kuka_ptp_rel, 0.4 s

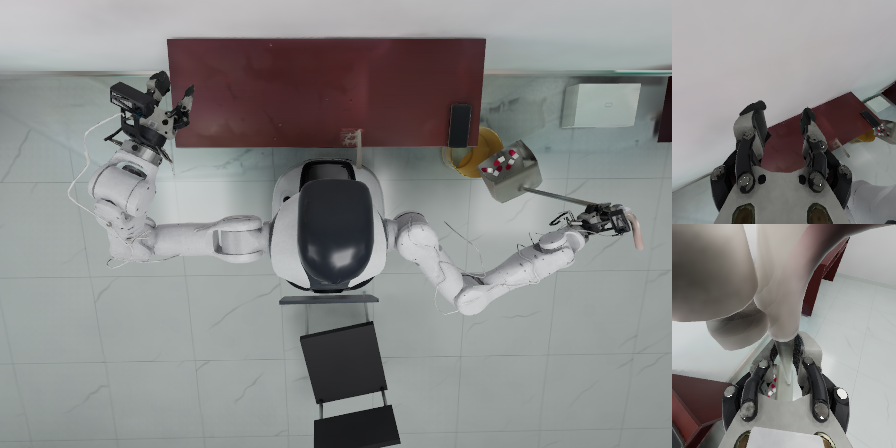R joints 22 52 -6 -80 -9 -2 16, 51 -914 337, 50 -82 -28, -85 -52 -2, 21. L joints 81 0 -148 -114 -22 10 -69, 379 309 689, 86 -41 -31, -42 -91 0, 44. Camera 255 -1 1512, -21 -2 -98, -1 -100 2

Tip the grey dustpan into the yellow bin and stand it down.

R: PTP_REL {A1 4.77, A2 -0.33, A3 -9.51, A4 4.90, A5 -3.97, A6 -4.42, A7 -7.81}
R: GRIP(0.0)
L: GRIP(44.1)
